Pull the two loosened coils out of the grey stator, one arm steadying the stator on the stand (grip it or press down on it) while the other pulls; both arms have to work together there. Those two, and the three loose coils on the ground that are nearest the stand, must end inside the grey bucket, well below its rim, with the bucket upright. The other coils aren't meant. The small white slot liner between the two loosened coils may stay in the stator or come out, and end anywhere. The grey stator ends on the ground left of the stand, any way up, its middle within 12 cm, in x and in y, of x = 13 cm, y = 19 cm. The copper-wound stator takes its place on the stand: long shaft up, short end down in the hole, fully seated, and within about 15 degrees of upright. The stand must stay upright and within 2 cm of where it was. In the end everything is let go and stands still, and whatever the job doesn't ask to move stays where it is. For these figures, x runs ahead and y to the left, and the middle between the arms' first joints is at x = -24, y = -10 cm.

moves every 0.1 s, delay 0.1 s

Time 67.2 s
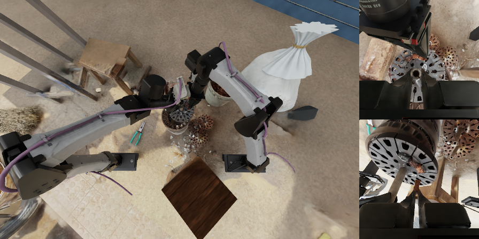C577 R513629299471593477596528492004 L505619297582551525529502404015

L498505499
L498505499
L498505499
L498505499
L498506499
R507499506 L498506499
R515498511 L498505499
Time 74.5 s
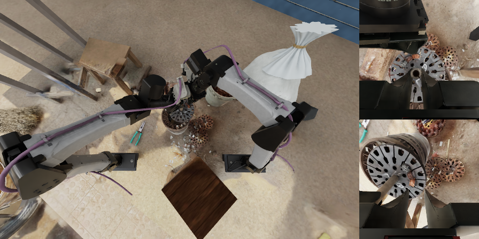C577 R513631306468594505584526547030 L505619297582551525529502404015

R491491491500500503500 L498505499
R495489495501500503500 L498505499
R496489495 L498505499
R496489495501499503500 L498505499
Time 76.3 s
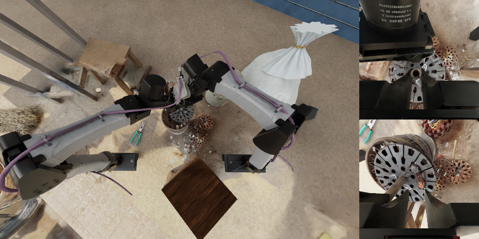C577 R511633305465593506584528547030 L505619297582551525529502404015

R502517499 L498505499
R502512499 L498505499
R502506499 L498505499
R502506499 L498505499
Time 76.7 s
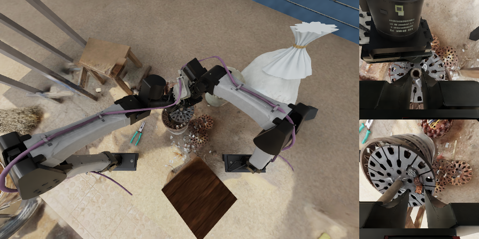C577 R511636305465593507584528547030 L505619297582551525529502404015

R502506499 L498506499
R502506499499500499486 L498505499
R502506499499500499486 L498506499
R502506500499500500492 L498506499
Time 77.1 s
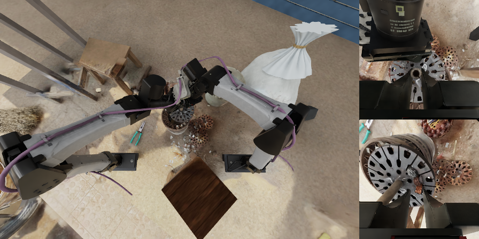C577 R512636304465594506584528547017 L505619297582551525529502404015

R501504501 L498505499
R501502500 L498505499
L498505499
R501503501 L498505499
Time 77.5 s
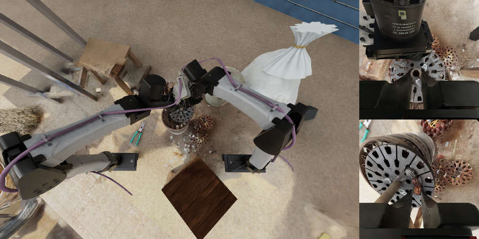C577 R512637304465594506584528547016 L505619297582551525529502404015

R501505501 L498505499
R501504501 L498505499
R501503501 L498505499
R501503500500500499484 L498505499
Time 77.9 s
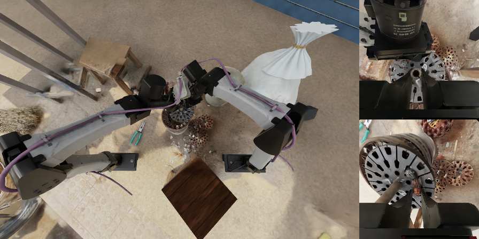C577 R511638304465593506584529547016 L505619297582551525529502404015

R501503500500500499484 L498505499
R502503501500501499494 L498505499
R503503501 L498505499
R503503501 L498506499
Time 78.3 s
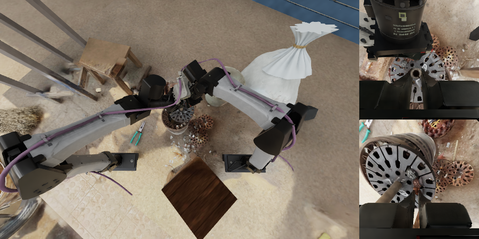C577 R511638304464593506583529547005 L505619297582551525529502404015

R502503501 L498505499
R502498501 L498505499
R502493500 L498505499
R501487500 L498505499
R500482501 L498505499
R499477503 L498505499
R496473506 L498505499
R494472508503500503496 L498505499
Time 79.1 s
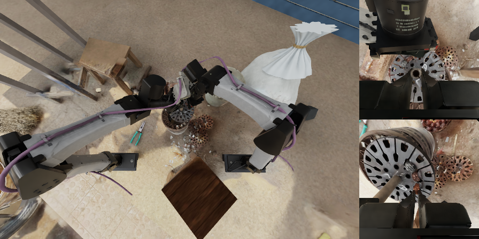C577 R513634303467594504584528546004 L505619297582551525529502404015

R495474507502500502496 L498506499
R495481506 L498505499
R494488506502500502496 L498506499
R496495505 L498505499
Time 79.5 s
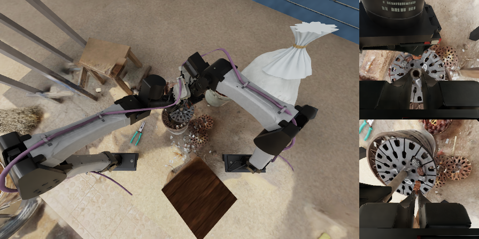C577 R512629303466594505584528546004 L505619297582551525529502404015

R497496504 L498505499
R496496504 L498505499
R496496504 L498505499
R497497504 L498506499
R498500503 L498505499
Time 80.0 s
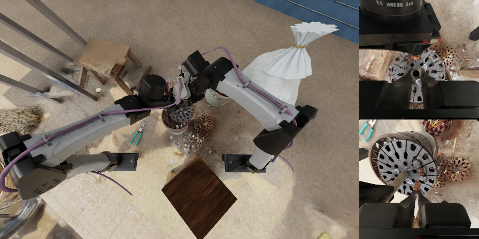C577 R512627304465593506584528547004 L505619297582551525529502404015

R499503501 L498505499
R500503500 L498505499
L498505499
L498505499
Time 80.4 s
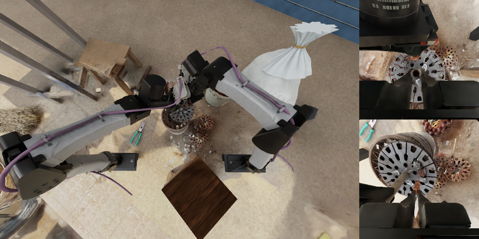C577 R511628304465594506584528547004 L505619297582551525529502404015

L498505499
R506498505 L499503500
R514497510 L500501500500500500490
R526497521502501500497
R537498529503502500497
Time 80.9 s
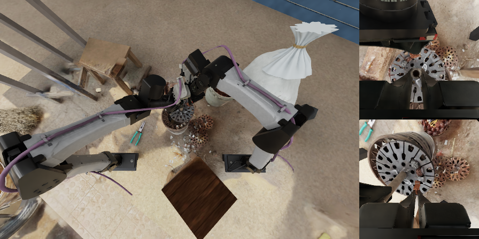C577 R515628307466594506584528546004 L505619297582551525529502404015

R548501537506504499497 L502496501
R555504541508506498497 L503490502
R561507544510508496497 L504485503
R567507544511509494497 L506480505
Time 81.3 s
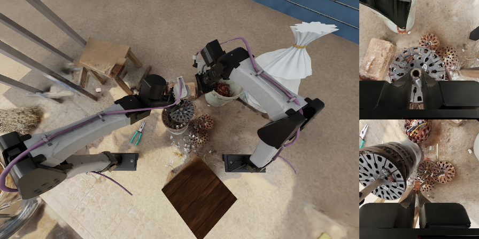C577 R531630322467593514588525539004 L506619297582552525528502404015

R569504546513509494497 L505473505
R570503546514510493497 L505467505501500497490
R571503545513510493497 L505461505502499496490
R570505544512510492497 L505456504503499495490
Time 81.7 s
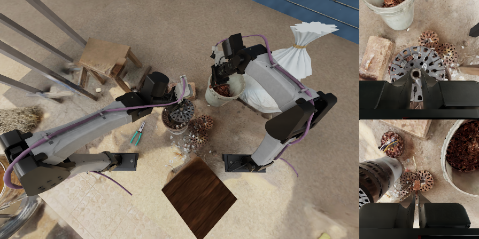C577 R553633340474592531594516530004 L506619297579556523527501404015

R570509544512510492497 L505456504503499493490
R569515545511510492497 L506456504504500492490
R564533542508510493497 L507456504504500491490
R559546540507510493497 L507456503504500491490
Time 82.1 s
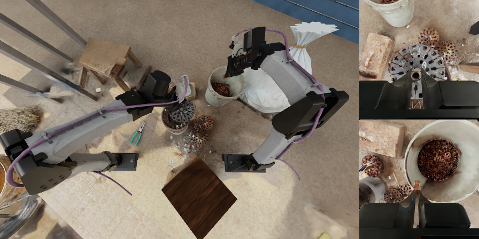C577 R577637359485586549598507518004 L505619297578559523528500404015

R543562528504507494497 L507456503504500491490
R529576515501504495497 L507456503505500491490
R516591500496502496497 L507457504505500490490
R508597492494501497497 L508458504506501490490
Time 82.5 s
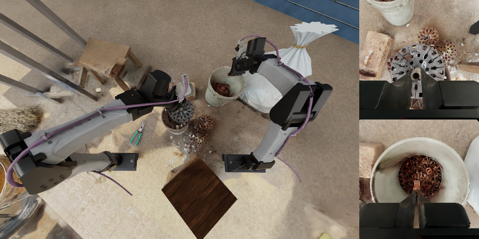C577 R586654369490582556599503513004 L505619297577560523530499405015

R505592488494500498497 L508459503506502491490
R504583488495500498497 L507462503507503491490
R503566489496500498497 L506467502507503492490
R503554490496500499497 L505470502507503493490
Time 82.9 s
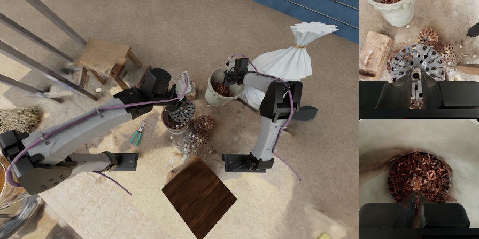C577 R586682368490584554599503513003 L506617297578559523530497405015

R503541490497500499497 L505470501507503493490
R503534492 L505471501506502493490
R503521493 L504475501506502494490
R503514492 L504479501505502495490
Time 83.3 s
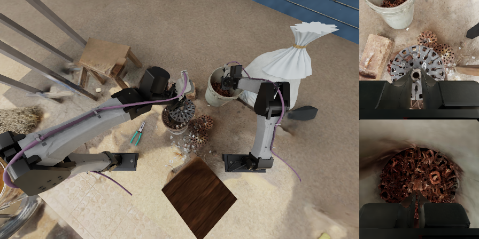C577 R586691367491585552599503513003 L508610298582552524528500404015

R503508494499500499527 L500489500503501498490
R503507494499500499527 L496507497499500503490
R503508494499500499520 L495523498496499506490
R503508494 L495528500495498507490
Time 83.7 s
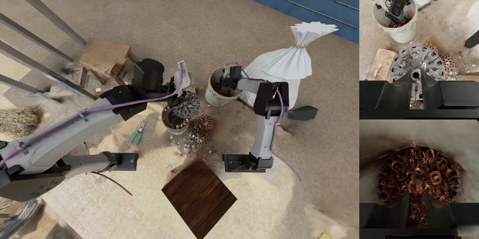C577 R586690367491584553599503514029 L508603298585547525527503404015

R503508492 L497525501496498506490
R503507493 L498522502497498504490
R502504496 L499521502497499504490
R502501499 L499521501497499504490
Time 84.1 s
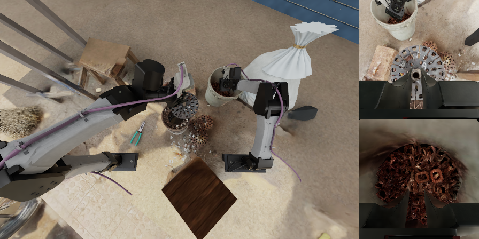C577 R587692366491585552599502514030 L507605298583549526528503404015

R502501499 L499519500497500504490
L499516500498500503490
L499509499
L500503499
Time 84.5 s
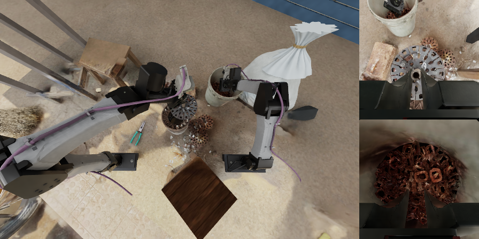C577 R587692365491585552599502514030 L507609298581553525528501404015

L501498499
L501497500
L501497499
L501497499
R500492501 L491497502
R500484501 L482496504
R499471502 L468495508
R500459503 L457493510
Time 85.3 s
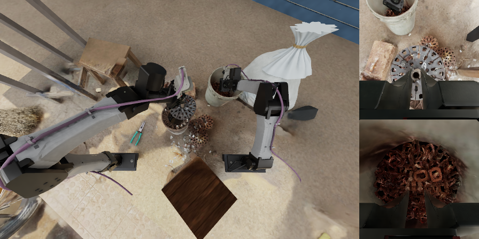C577 R587693363491587549599502513030 L504611300581553524528500404015

R499447510504500500500 L454487508
R499433516507500500500 L455478504503501498490
R499428518507500500500 L458471501504504496490
R499427518508500500500 L460470498504505495490
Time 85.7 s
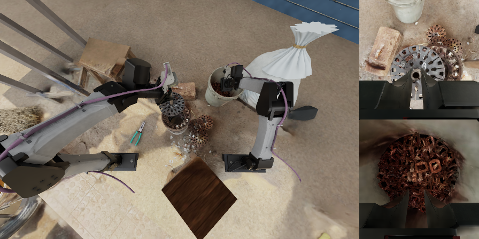C577 R587685361492589545599502513030 L488613306578557527533500406015

R498437521509500500500 L473474493503506495490
R498435522509500501500 L473479493502506496490
R498431521509500501500 L470483493501507496490
R498425521509500501500 L463483495500506496490
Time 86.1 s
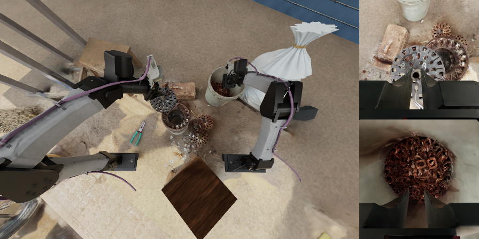C577 R587677361492590544599502513030 L477611309578557527532500405015

R498432522510500501500 L474480495502505495490
R498442522511500501500 L488477494505506495490
R498442517509500501500 L487477492504507494490
R498437513507500501500 L477478493502507493490
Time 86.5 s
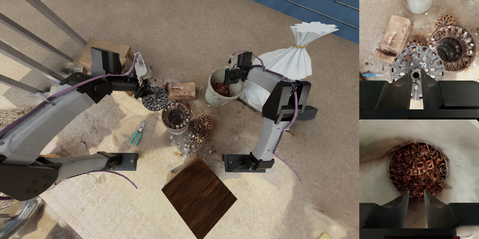C577 R587667363492589544599502513030 L467612312577557527533501405015

R498425517509500501500 L467480496501507494490
R498430520511500501500 L476478498503505494490
R498440519512500501500 L492475498506506494490
R499444514509500501500 L495482499506508493490
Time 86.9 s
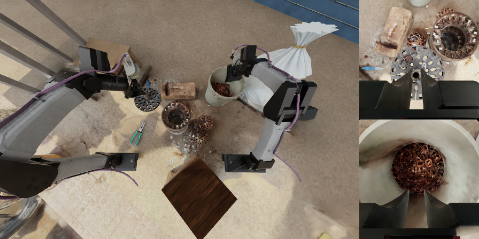C577 R587658365492588546599502513030 L456613313575559529535501406015

R499442511507500501500 L489491498503508492490
R499435514509500501500 L481500500501507492490
R499442515510500501500 L485502499500506493490
R499449511509500501500 L490517497498506494490
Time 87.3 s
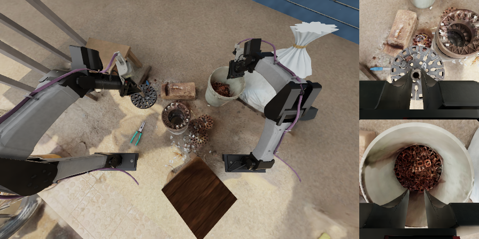C577 R587651366492588546599502513030 L449612316576556531534506406015

R499452509508500501500 L497530494496507493490
R499450509508500501500 L498542492494508492490
R499452510509500501500 L500537488492507493490
R499457509508500501500 L499539487491506493490
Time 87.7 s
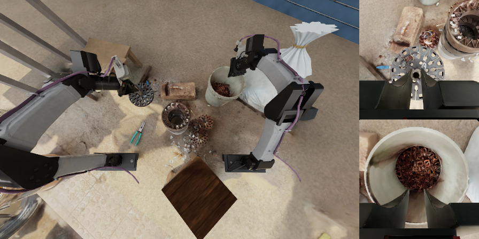C577 R587648366492588546599502513030 L445622319576556532533509406015

R499461507507500501500 L500538489493506492490
R499462508508500501500 L500541492495506492490
R499464508508500501500 L502533488494506492490
R499465507507500501500 L501536485492506492490
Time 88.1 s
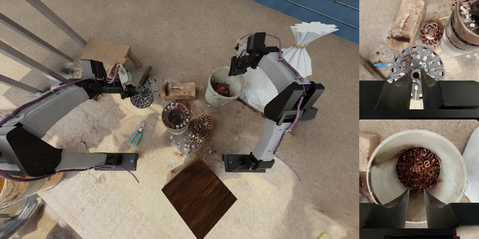C577 R587646367492588547599502513030 L441634321576557532533509406015

R499467507507500501500 L502538485492506491490
R499473506506500501500 L501544488493506491490
R499486502503500500500 L502534485493506491490
L502535483492506491490
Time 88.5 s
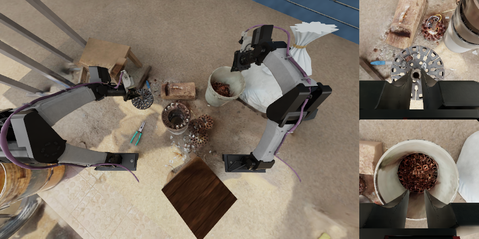C577 R587636369492584553599501513030 L438644323575557532532510406015

R499507499 L503537484492505490490
R499507499 L502543486494506490490
R499507499 L504534482493506490490
R499506500 L503535479491505490490
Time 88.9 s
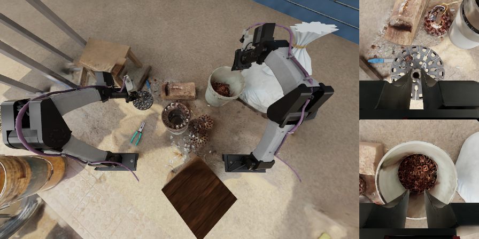C577 R587636369492585553599501513030 L435655326575558532532510406015

R499506500 L504537480492505489490
R499506500 L503542483493505489490
R499506500 L505533480493505489490
R499506500 L506534478491505489490
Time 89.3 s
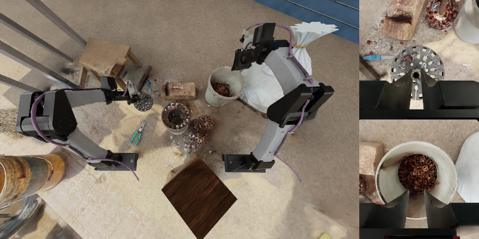C577 R587636369492584553599501513030 L431668327575559531532509406015

R500507500 L508535480493505489490
R500507499 L508535482494506488490
R500507499 L509537481493505488490
R500506499 L510533482493504488490
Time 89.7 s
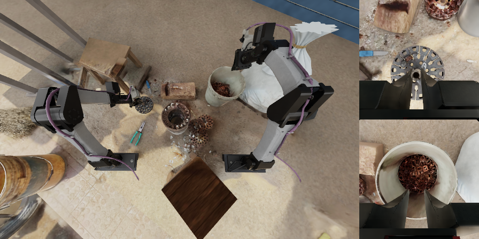C577 R587636369492585553599501513030 L430680326575559530531508405015

R500505499 L512527485495504488490
R500503499 L514520486495505488490
R500502499 L514515486495504488490
L514510485496504488490
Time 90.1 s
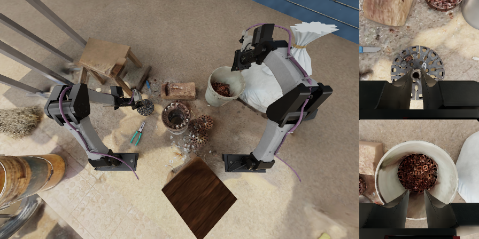C577 R587637369492585552599501513030 L429689327575559530531509405015

R500502499 L514508482495504488490
R500502499 L514508481494504488490
L514509480493504488490
R500502499 L514507480493504488490
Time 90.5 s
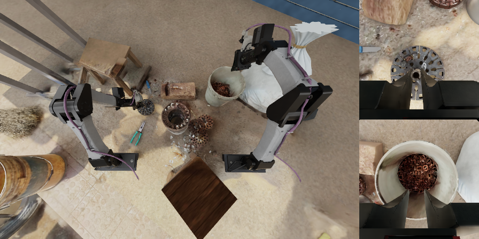C577 R587637369492585552599501513030 L429692327575559530531509405015

R500502499 L514507480493504488490
R501502499 L514507481494504488490
R501502499 L514507481494504488490
R500502499 L514508480494504488490
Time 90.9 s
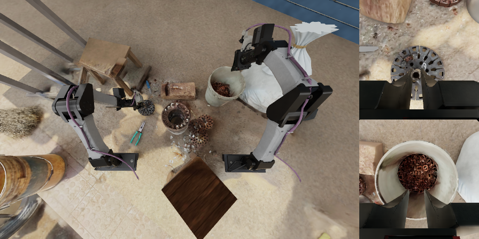C577 R587637369492585552599501513030 L429693327575559530531509405015

L513509480494504489490
L513509479494504489490
L514509479493504490490
L514509478493505491490
